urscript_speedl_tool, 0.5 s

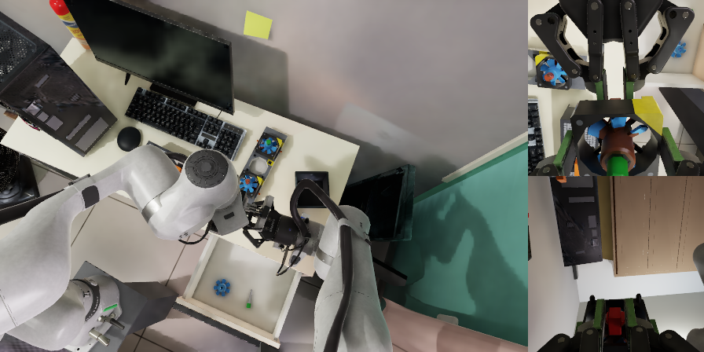R -69 905 164, -95 0 31, -31 0 -95, 17. L -90 868 170, 0 100 0, -31 0 -95, 73. Camera 1147, 1 96 29, 100 -1 0

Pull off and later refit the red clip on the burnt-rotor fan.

speedl(in_tool([0.000, 0.000, -0.021, 0.00, 0.01, 0.00]), a=5) # right
rq_move(254) # right
speedl(in_tool([-0.001, 0.000, 0.000, 0.00, 0.00, 0.00]), a=5) # left
rq_move(157) # left
